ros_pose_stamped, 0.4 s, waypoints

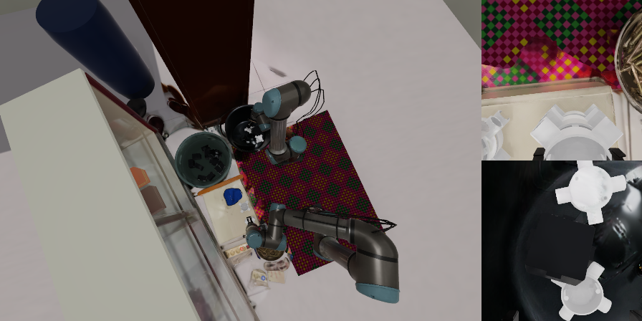R 176 -603 128, 5 -10 -99, 87 50 -1, 88. L 444 150 305, -3 -6 -100, 1 100 -6, 52. Camera 450 -31 1459, -6 -21 -98, -95 30 -1
right_pose: {position: {x: 0.1765, y: -0.6030, z: 0.1282}, orientation: {x: 0.499, y: 0.865, z: -0.032, w: 0.047}}
right_gripper: {position: 0.0875}
left_pose: {position: {x: 0.4444, y: 0.1501, z: 0.3047}, orientation: {x: -0.007, y: -0.999, z: 0.030, w: 0.014}}
left_gripper: {position: 0.0515}

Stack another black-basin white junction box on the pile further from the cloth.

right_pose: {position: {x: 0.1465, y: -0.5833, z: 0.0762}, orientation: {x: 0.611, y: 0.782, z: -0.069, w: 0.101}}
right_gripper: {position: 0.0876}
left_pose: {position: {x: 0.4441, y: 0.1501, z: 0.3005}, orientation: {x: -0.007, y: -0.999, z: 0.029, w: 0.014}}
left_gripper: {position: 0.0763}
